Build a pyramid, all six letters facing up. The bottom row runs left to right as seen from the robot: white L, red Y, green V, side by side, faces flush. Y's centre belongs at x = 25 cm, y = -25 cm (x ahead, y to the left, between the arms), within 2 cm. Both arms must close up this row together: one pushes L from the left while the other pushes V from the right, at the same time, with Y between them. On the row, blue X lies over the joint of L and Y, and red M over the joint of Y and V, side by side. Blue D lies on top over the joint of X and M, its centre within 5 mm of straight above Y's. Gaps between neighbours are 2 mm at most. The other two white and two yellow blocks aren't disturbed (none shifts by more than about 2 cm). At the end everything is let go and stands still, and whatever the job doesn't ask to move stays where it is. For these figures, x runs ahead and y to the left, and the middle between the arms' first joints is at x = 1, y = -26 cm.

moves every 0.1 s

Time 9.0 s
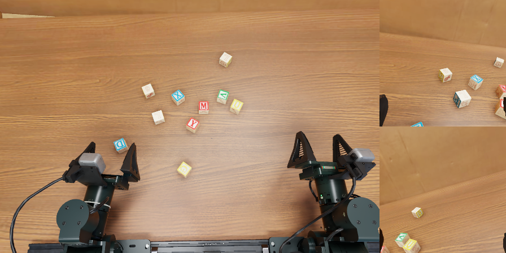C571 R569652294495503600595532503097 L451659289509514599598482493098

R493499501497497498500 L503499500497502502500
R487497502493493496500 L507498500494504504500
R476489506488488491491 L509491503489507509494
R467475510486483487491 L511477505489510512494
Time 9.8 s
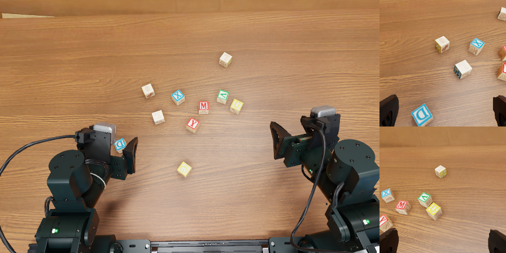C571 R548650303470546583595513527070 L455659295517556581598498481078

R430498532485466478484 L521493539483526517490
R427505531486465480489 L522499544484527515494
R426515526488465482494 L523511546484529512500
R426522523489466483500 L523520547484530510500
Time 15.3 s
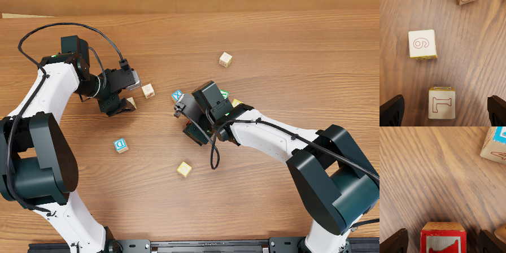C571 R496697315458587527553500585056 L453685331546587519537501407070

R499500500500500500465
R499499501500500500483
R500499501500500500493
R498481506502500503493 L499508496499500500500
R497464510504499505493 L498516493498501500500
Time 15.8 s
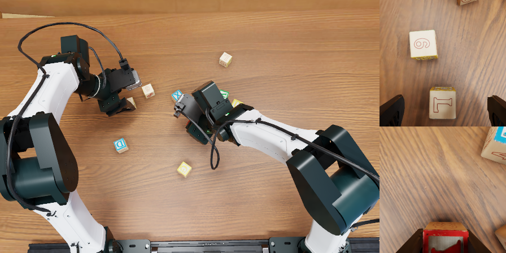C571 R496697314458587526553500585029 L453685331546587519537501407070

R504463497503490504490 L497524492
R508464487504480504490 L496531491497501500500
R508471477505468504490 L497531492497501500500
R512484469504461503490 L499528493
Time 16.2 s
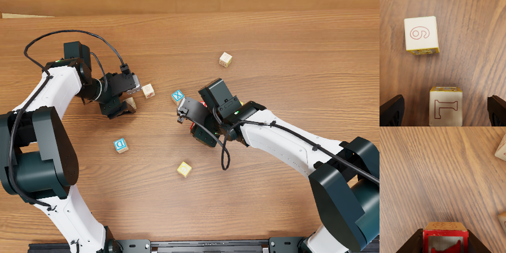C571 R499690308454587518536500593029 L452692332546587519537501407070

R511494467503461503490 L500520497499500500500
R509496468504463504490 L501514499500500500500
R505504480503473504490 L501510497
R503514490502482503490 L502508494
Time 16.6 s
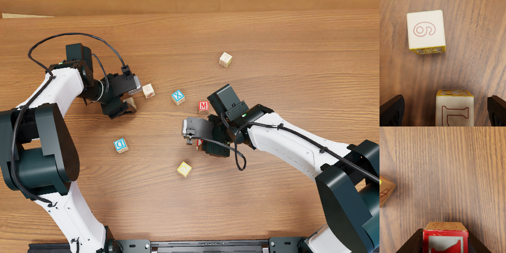C571 R503692298451587502505500600029 L451694333545587521537503407070

R501515497501489503490 L502508493
R501516498500493501490 L502508493
R502509499499496502490 L502507493
R501503502500498502490 L502508493
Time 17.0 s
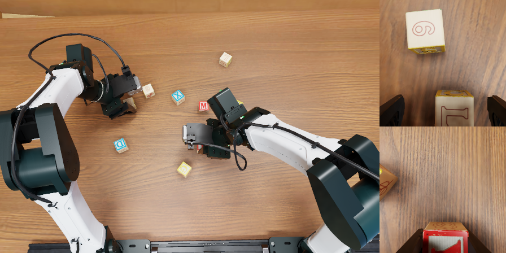C571 R503696297451587500498499600029 L451695333545587520537503407070

R500501502 L502506494
R501501502 L501504496
R501501502 L501502498
R501501501
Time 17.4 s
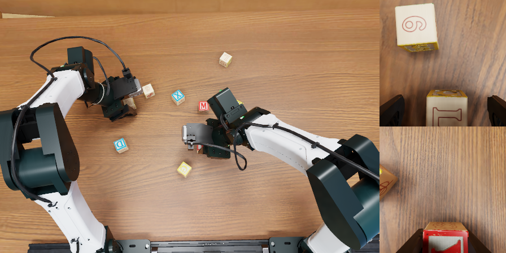C571 R503696297451587500498499600029 L452696332546587519537501407070

R501501501
hold
hold
hold
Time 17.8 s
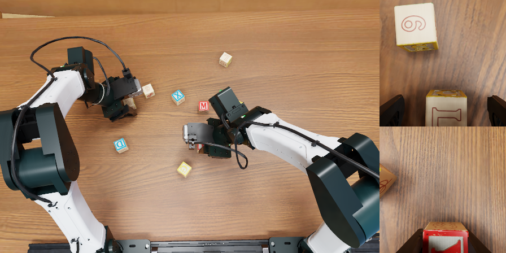C571 R503696297450587499497499600029 L452696332546587519537501407070

hold
hold
R500501500500500500536 L499500500500500500460
R500501501500500500536 L499500500500500500460
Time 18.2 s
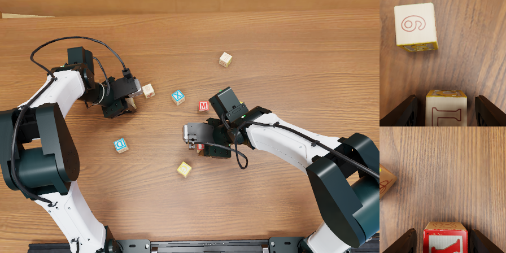C571 R503696297450586499497500600053 L452696332546587519537501407040

R500500500500500500521 L500500500500500500473
L500500500500501500490
R500483506503500502500 L500500500500500500493
R500467511505500503500 L500499500500500500493
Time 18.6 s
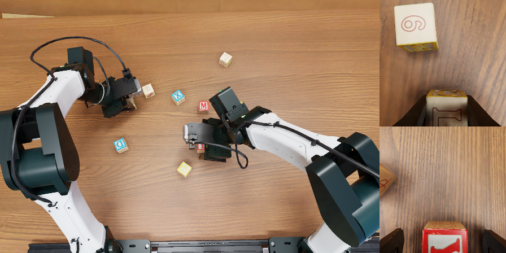C571 R504697297450587498498500600063 L452696332546587519537501407029

R506459517506502502500 L500482505503501501493
R509452526508505501500 L500465510506501501490
R511458538506508498500 L513461498506503502490
R515467544503511495500 L526458487507505503490
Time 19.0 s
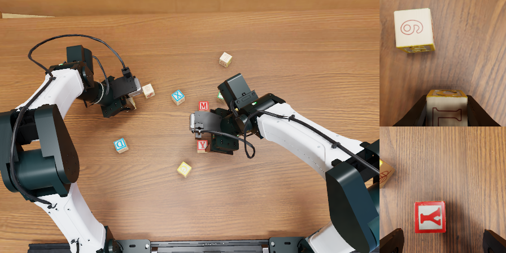C571 R508687303452588501503501600063 L453693330546587519536501407028

R518470560503516492493 L545461471507510502490
R521474570502520490493 L556471460505512502490
R522478574502522490495 L559482454503513501490
R521480574503521490500 L559486455502513501490
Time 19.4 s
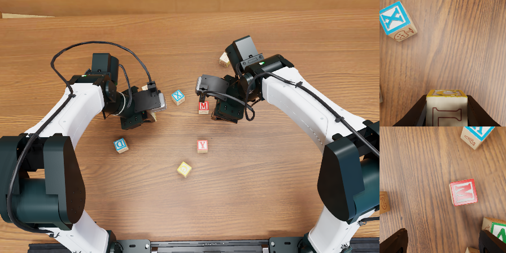C571 R514680323460591508521500598057 L472687316548587513520503402028

R517493560502517492500 L558490456502512501490
R512505547503512495500 L557492458503511501490
R509515523500508496500 L547498464502508501490
R507520507498505497500 L539502471501504501490
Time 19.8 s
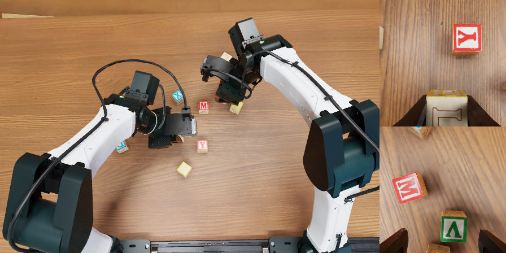C571 R517684335465593511531500595056 L492688302551586505504503400028

R504510504500503498500 L522512484500500502490
R504505502500503498500 L511519491498498502490
R504503501500502498500 L502516498498497502490
R503502502500502498500 L501515498498498502490
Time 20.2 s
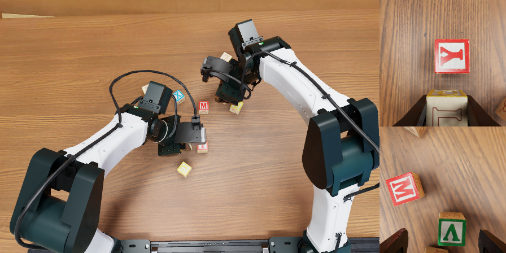C571 R517685336465593511531500595056 L496693299551586503504501400028

R503502501500502498500 L501507499
R503502501500502498500 L501502500
R503502501500502498500
R502502501
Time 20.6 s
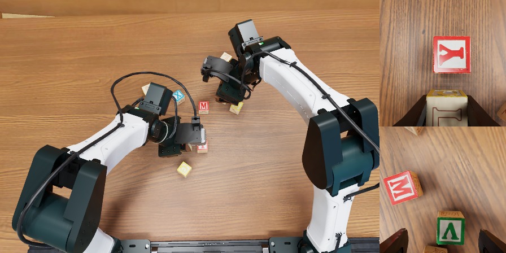C571 R518685336466593512532499595056 L496694299550586503505501400028

R502501501
hold
hold
hold
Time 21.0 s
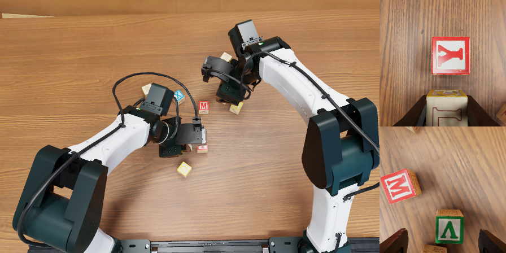C571 R518686336467594512533499595056 L496695298549587503505501400028

hold
hold
R501506499499500500500 L501500499
R502513498498500500500 L502502499
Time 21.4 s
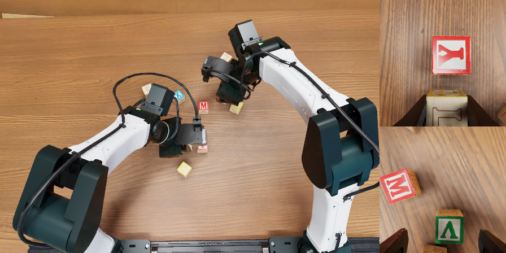C571 R518686336467594512533499594056 L496695299549587504505501400028

R503520499 L502503498
R504525499 L501503498
R502523500 L501503498
R501521500 L501502499
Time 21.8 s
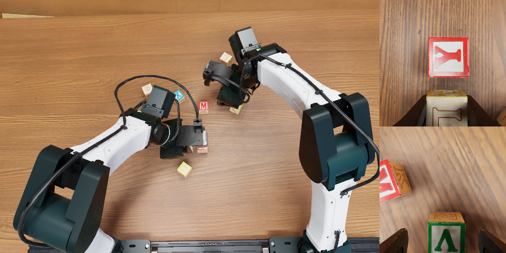C571 R519694337468594511534500594056 L497696298549587504505502400028

R498514501501499500500
R496509501
R497504500
R497502499
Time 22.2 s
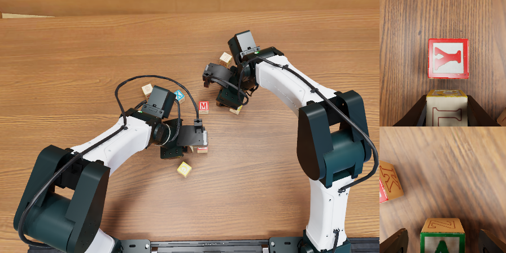C571 R519697338468594512534500594056 L497696298549587504505502400028

R497501499
R497500499
R497500499
R497500499
R498500499
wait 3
R500500500500500500465 L500500500500500500527
R500500500500500501465 L500500500500500500527
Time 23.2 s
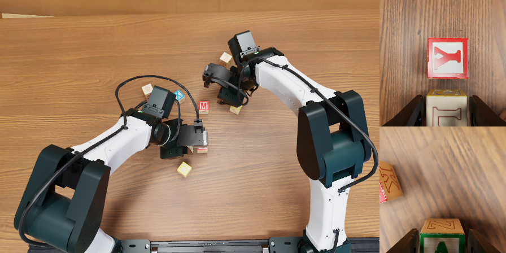C571 R519697338468594512534500594034 L497696298549587504505502400046

R499500500500500501483 L500500500500500500516
R499499500500500500493
R497479505503500502493 L497486506502499498500
R496459510507500503493 L494473512505498496500
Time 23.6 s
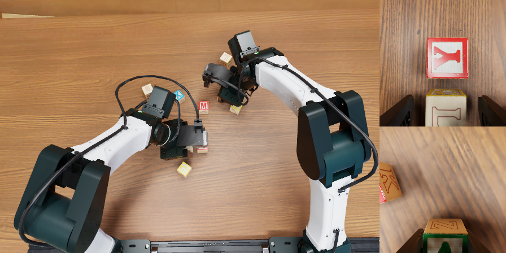C571 R519697338468594512534500594029 L496696297549587503505501400054

R493446496506496503490 L489465512505498495500
R490434483506493503490 L487458514507499493500
R487436465508487504490 L479459510507500490500
R485448447508481504490 L472462505506501487500
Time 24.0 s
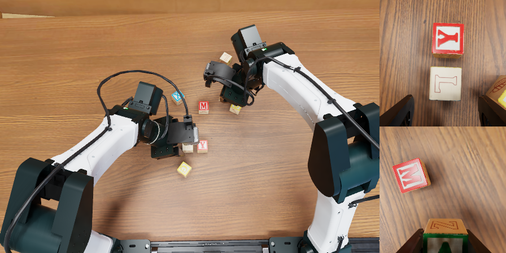C571 R519684330467594512529498596029 L490689298552586505509500400054

R485475427504476503490 L467470506505502486500
R486493419502474502490 L467478506504504485500
R485508429501476502490 L477486502504506488500
R484515443502480502490 L486490502505507491500
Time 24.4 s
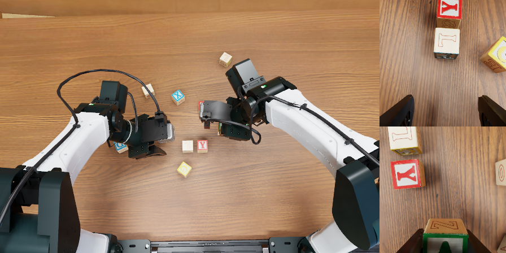C571 R517686305466594503506499600029 L479686297560580503510497401054

R488522466501487502490 L496491503506506494500
R493526480499492500490 L499490505505504495500
R494518493499496501490 L500490506504502496500
R495514496 L499491506503501496500
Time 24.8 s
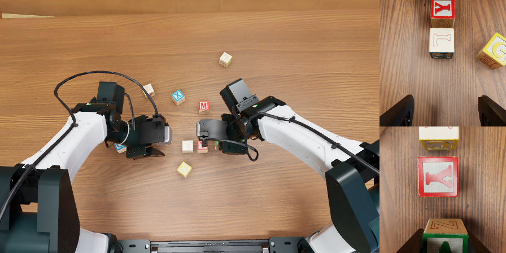C571 R516694299467594500499499600029 L479686296561579503505499400054

R495507496 L499491506503500497500
R494501497 L499491506502500497500
R494498497 L499492506502500497500
R494498497 L500494505502500498500
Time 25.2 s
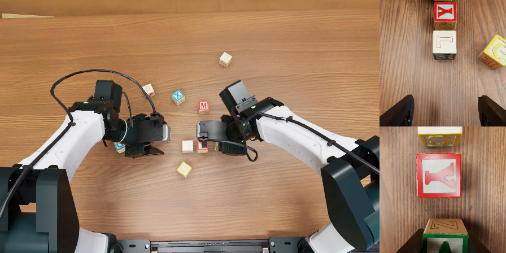C571 R516696299467594500499500600029 L478685297563578503505500400054

R494498497 L500497503
R495498498
R496498499
R498498500
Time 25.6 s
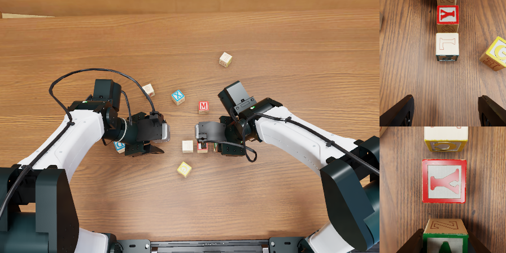C571 R515695298466594499497500600029 L478684298564577504505501400054

R498499500
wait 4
R499501501
R498502501501501499490
R498503500
